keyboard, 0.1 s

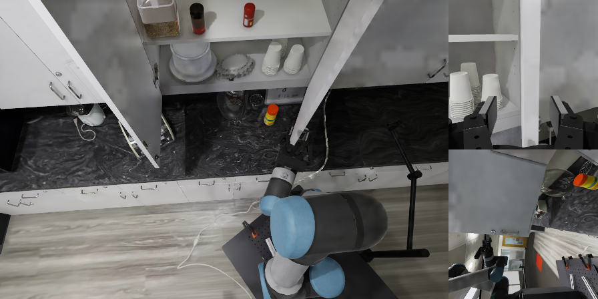R 264 808 407, 40 0 92, 92 1 -40, 47. Camera 1552, 0 92 40, 100 0 0

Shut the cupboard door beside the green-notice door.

> x1
